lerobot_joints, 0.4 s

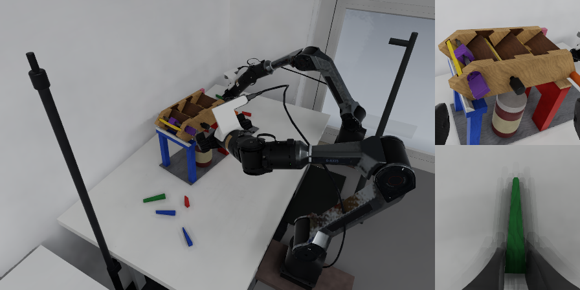R joints -5 133 -93 -13 18 19, 569 -359 16, 60 -13 -79, -22 -98 -1, 14. L joints 15 61 -43 -80 51 81, 311 204 291, 76 -57 -31, -54 -82 19, 88. Camera -27 787 775, 38 -68 -63, -87 -49 0
{"right_j1.pos": -4.6, "right_j2.pos": 132.7, "right_j3.pos": -93.1, "right_j4.pos": -12.6, "right_j5.pos": 17.6, "right_j6.pos": 18.5, "right_grip.pos": 16, "left_j1.pos": 14.6, "left_j2.pos": 61.4, "left_j3.pos": -43.0, "left_j4.pos": -80.4, "left_j5.pos": 51.5, "left_j6.pos": 80.9, "left_grip.pos": 100}

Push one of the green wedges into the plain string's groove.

{"right_j1.pos": -4.6, "right_j2.pos": 129.8, "right_j3.pos": -94.4, "right_j4.pos": -10.6, "right_j5.pos": 21.7, "right_j6.pos": 16.1, "right_grip.pos": 0, "left_j1.pos": 14.4, "left_j2.pos": 61.1, "left_j3.pos": -42.7, "left_j4.pos": -81.8, "left_j5.pos": 52.2, "left_j6.pos": 80.7, "left_grip.pos": 100}
